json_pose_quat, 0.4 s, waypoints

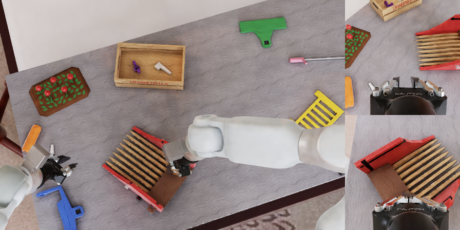R 444 -43 121, -2 35 -94, 100 7 1, 0. L 527 217 175, 30 -40 -86, -80 -60 0, 28. Camera 164 15 1458, 32 -8 -95, -25 -97 0
{"right": {"position": [0.444, -0.043, 0.121], "rotation": [0.127, -0.671, -0.720, -0.123], "gripper": 0.000}, "left": {"position": [0.527, 0.217, 0.175], "rotation": [0.116, 0.864, -0.432, 0.233], "gripper": 0.028}}

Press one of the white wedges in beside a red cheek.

{"right": {"position": [0.443, -0.045, 0.119], "rotation": [0.127, -0.673, -0.719, -0.120]}, "left": {"position": [0.543, 0.245, 0.167], "rotation": [0.081, 0.918, -0.304, 0.243]}}
